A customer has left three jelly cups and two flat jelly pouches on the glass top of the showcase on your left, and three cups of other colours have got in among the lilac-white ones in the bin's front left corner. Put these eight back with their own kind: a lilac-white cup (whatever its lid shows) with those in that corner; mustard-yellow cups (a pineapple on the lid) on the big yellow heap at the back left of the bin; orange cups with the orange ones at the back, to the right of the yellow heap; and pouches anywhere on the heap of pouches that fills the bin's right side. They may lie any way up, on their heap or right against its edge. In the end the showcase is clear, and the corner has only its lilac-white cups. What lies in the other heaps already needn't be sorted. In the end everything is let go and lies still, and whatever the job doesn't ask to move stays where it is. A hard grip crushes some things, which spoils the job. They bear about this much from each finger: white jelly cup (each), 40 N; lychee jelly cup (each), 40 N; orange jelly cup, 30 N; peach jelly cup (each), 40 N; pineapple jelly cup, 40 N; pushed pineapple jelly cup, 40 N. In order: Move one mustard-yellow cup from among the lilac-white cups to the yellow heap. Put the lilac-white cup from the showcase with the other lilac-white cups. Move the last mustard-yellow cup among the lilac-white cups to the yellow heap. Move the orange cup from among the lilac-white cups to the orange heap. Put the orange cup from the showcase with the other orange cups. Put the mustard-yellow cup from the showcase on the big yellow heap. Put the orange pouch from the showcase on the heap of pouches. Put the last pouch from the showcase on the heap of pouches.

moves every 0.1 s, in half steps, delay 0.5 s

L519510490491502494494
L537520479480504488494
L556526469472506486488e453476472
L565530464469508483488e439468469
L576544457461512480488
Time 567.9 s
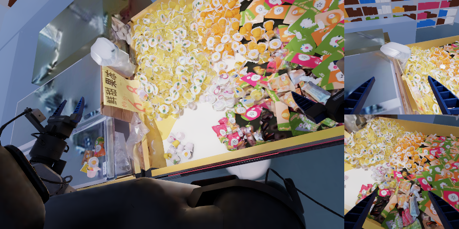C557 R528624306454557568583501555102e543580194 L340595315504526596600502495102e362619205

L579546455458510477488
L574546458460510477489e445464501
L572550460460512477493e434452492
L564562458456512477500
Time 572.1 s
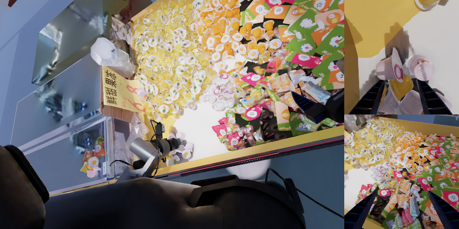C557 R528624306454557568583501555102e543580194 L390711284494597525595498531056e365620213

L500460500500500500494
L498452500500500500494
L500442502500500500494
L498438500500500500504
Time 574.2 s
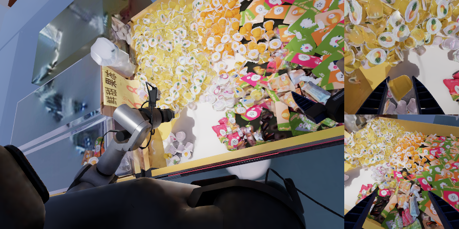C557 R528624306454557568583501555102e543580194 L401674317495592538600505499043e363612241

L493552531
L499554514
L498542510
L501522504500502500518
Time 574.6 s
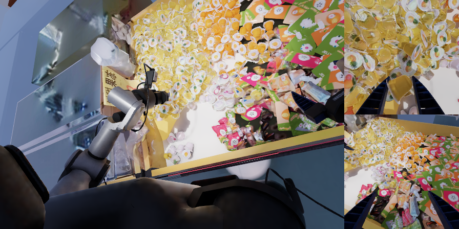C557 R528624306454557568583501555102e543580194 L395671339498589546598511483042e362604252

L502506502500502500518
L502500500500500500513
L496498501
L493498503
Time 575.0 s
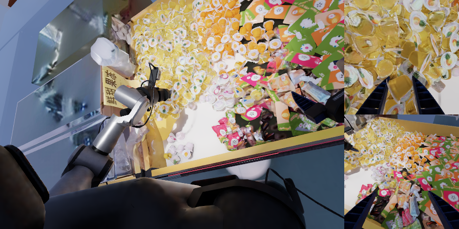C557 R528624306454557568583501555102e543580194 L393680345498588547598512482042e366603256

L493498503
L493500503
L493500503
L493498503
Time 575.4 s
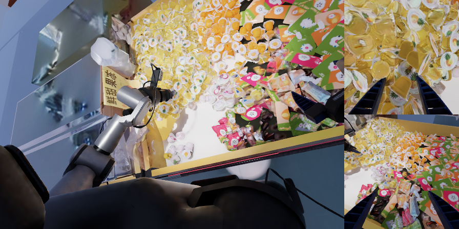C557 R528624306454557568583501555102e543580194 L394683346499588547598511481059e368603256

L493498503
L493500503
L493500503
L493500503
L493498503
L493498503
L493500503
L493500503
L493498503
L493498503
L493500503
L495474495
L494448489
L496426473502508500507
L492418458500516498507
L482414437500526498505
L479410426502534498500
L474412417502536500500
L476410417502538498500
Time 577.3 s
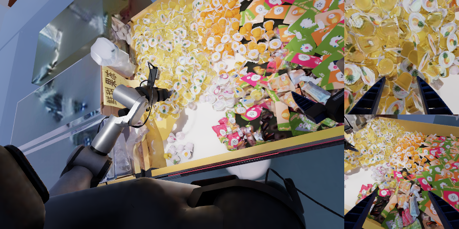C557 R528624306454557568583501555102e543580194 L393676344499588547597512480061e363602254

L477410415502538498500
L472410417502536500500e414416443
L468414416502538500500e419402436
L463416415502540500500
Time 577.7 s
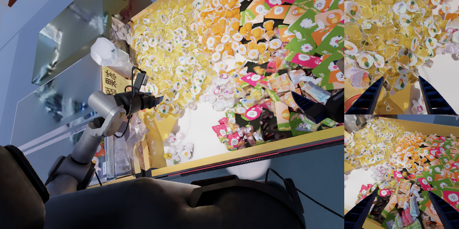C557 R528624306454557568583501555102e543580194 L391660333508588547593511464067e349599247

L455424411502540500500
L447430411502538500500
L435442411501538504500
L427450409500538510500
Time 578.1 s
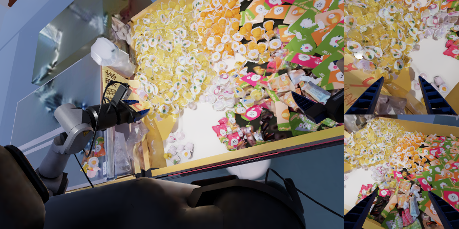C557 R528624306454557568583501555102e543580194 L387642315521588543580510440067e331587236

L417464407499536516500
L412474404500538520500e510550402
L400478400502540519500e515588391
L384480398502538521500e524564397
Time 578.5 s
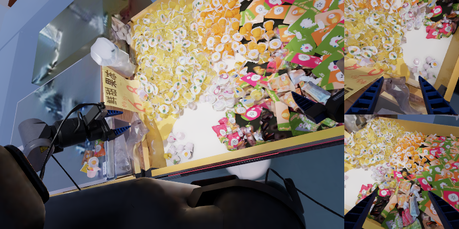C557 R528624306454557568583501555102e543580194 L378624295535587535554512417067e318563216

L392490412501530516500
L402496422503530515500
L405498425503530515500
L405500427501530515500e524458444
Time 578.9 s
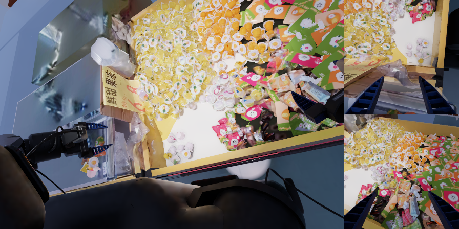C557 R528624306454557568583501555102e543580194 L367618281535590527532515407067e318550201

L416500431499526514500e520448455
L425500437500522512500
L443500451500518508500
L453500462499512506500
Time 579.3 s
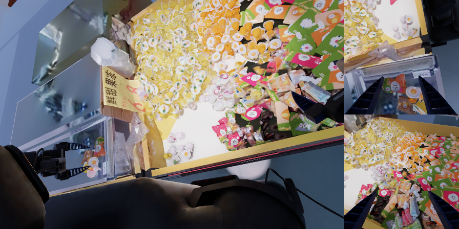C557 R528624306454557568583501555102e543580194 L342616260528594519498520402067e323561183

L476500479499506504500
L493500492
hold
hold
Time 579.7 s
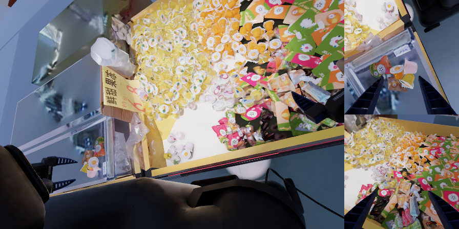C557 R528624306454557568583501555102e543580194 L326616247523596515477520405067e327554174

hold
L505524503500500500494
L511550506500500500494
L516562503498500500490
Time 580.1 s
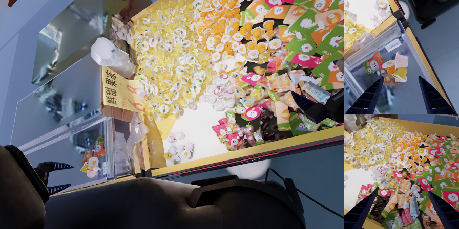C557 R528624306454557568583501555102e543580194 L322616243521597513473519406067e329553173

L515558505500500500493e497474505
L515550505e496466509
L513548495
L511544498
L510542502
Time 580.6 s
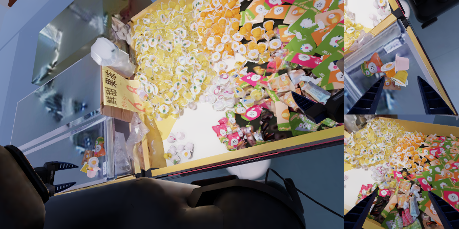C557 R528624306454557568583501555102e543580194 L323622244521597514473519406061e328553173

L509532504
L508524502
L504514501498500500494
L502506500498500500494
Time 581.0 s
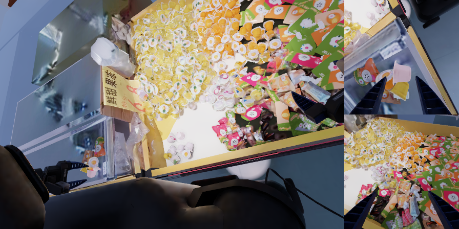C557 R528624306454557568583501555102e543580194 L325632246520597514473520406056e328549174

L500500502500500500488
L500500500500500500488
L500500500500500500488
L500500500500500500488
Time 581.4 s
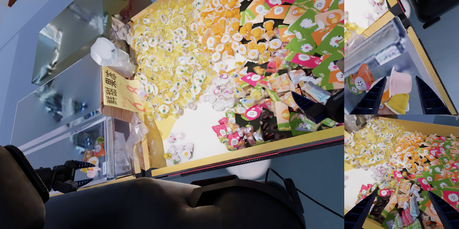C557 R528624306454557568583501555102e543580194 L327637246521597514473519406056e327550175

L499488496500500500488
L500476492500500500488
L498462489500500500488
L499456485500500500488
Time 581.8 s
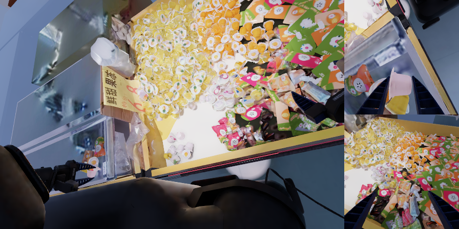C557 R528624306454557568583501555102e543580194 L327638246521597513473519406040e327549176

L497446483502500500494
L498440481502502500494e519476477
L498462489502500500494e510474490
L497490493498500500504
